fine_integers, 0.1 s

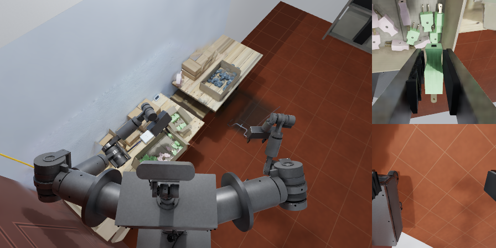R 404 -523 251, -2 2 -100, 4 -100 -2, 96. L 464 68 199, -13 -40 -91, 76 -62 16, 16. Camera -176 -45 1544, 47 -1 -88, 3 -100 2
40382,-52336,25050,-31242,-589,377,9600,46360,6848,19883,25431,11530,-4196,1556

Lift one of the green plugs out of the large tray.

40380,-52335,25050,-31242,-589,378,9600,46284,6680,19876,23225,16381,-5081,1310
